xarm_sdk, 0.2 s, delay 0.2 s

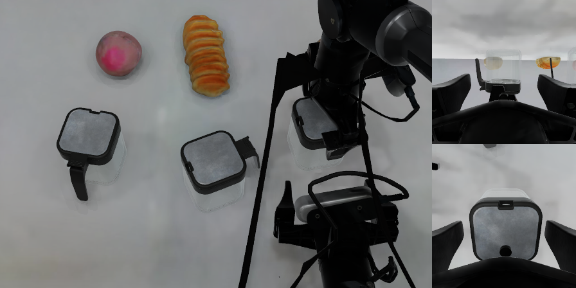R 431 -142 83, 1 0 -100, 98 21 1, 98. L 334 -142 59, 94 0 -33, 0 100 -2, 99. Camera 3 6 749, 51 0 -86, 0 -100 0
right.set_servo_cartesian([431.1, -141.6, 82.9, 179.6, -0.1, 101.8])
right.set_gripper_position(838)
left.set_servo_cartesian([333.7, -141.6, 59.1, -177.0, 70.6, -177.1])
left.set_gripper_position(850)

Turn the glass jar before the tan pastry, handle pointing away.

right.set_servo_cartesian([432.3, -141.5, 75.6, 179.6, -0.2, 101.9])
right.set_gripper_position(585)
left.set_servo_cartesian([338.0, -141.2, 57.6, -178.1, 71.1, -178.1])
